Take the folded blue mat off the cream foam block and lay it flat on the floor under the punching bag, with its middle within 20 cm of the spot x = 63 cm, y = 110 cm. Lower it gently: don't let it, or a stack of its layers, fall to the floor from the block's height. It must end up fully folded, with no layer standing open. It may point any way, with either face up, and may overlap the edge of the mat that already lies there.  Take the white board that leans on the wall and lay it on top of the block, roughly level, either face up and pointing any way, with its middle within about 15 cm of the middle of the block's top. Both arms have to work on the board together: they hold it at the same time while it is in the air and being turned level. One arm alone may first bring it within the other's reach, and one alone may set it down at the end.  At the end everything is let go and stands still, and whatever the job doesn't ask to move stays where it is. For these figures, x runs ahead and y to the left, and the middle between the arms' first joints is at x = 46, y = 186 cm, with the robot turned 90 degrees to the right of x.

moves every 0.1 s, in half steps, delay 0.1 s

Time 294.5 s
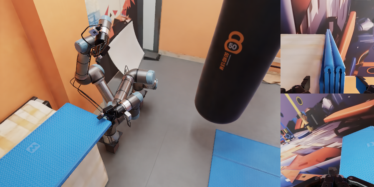C542 R444633456496533406416549521000 L440705407430500429500400500088

L503498501498498501460
L503492503
L501492502498500501460
L501494502498500501460
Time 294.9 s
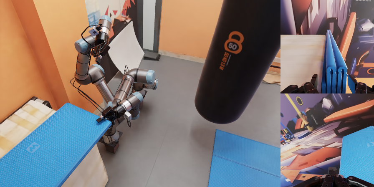C542 R444633456496533406416549521000 L440706407430500428500400500056

L500496500500500500460
L500498500500500500460
L500498500500500500461
L500498500500500500468
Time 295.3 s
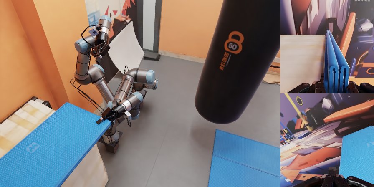C542 R444633456496533406416549521000 L440705407430500428500400500033

L506486500500500500468
L511472501498500501468
L521448502497500503490
L530428501
